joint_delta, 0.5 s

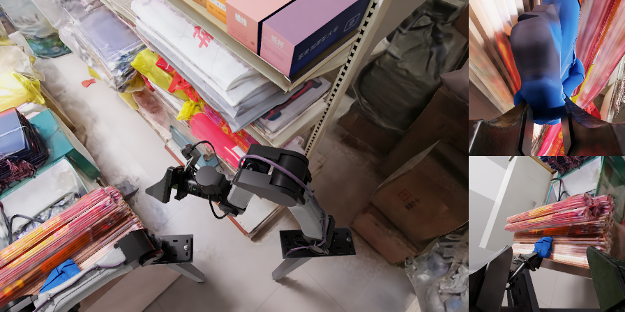R joints 65 118 39 74 -2 50, 172 225 22, 38 92 -9, 56 -31 -77, 87. L joints 126 169 91 -18 63 7, -78 594 -266, 75 49 -45, 38 24 89, 28. Camera -151 0 795, 47 -1 -88, -4 -100 -2

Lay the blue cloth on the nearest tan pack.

R500500500500500500501 L509506512472495518494
